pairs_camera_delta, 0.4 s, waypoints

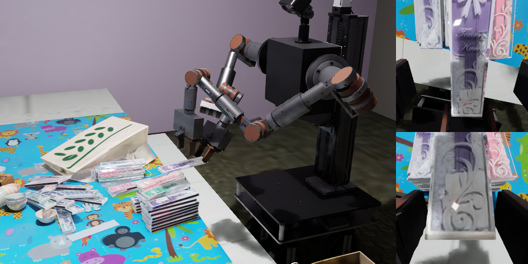R 15 101 1885, -54 84 -5, -54 -29 79, 49. L -47 65 1820, -9 95 30, -56 -30 78, 72. Camera 946, 0 -94 -34

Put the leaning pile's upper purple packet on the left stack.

R: position x=+2 y=-1 z=-3 rotation rx=-0.1 ry=-0.3 rz=+0.0 grip=-10 | L: position x=-2 y=+4 z=+6 rotation rx=+0.0 ry=+0.8 rz=-0.2
